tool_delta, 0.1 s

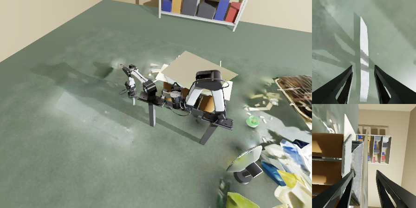R 140 782 738, 2 5 100, -6 -100 5, 51. L -259 1281 1030, -3 98 18, 99 0 15, 49. Camera 877, 0 81 59, 100 0 0

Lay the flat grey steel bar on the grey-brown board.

R504501502499497501501 L499500505499500501460
